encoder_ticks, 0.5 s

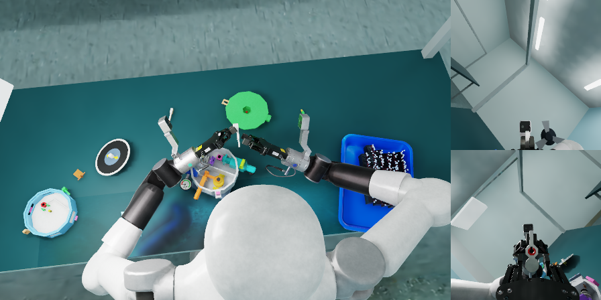R joints 72 55 -114 -99 128 -23 55, 411 -41 282, 35 88 32, 70 -1 -72, 36. L joints -20 37 39 -94 -91 11 -41, 438 3 308, 36 -85 37, -71 1 71, 6. Camera 8 51 1260, 36 -2 -93, -9 -100 -1
2863,2679,749,926,3500,1788,2668,36,1820,2465,2495,974,1014,2171,1587,6

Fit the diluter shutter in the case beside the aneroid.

2871,2655,757,928,3505,1786,2646,37,1820,2465,2495,974,1014,2171,1587,0
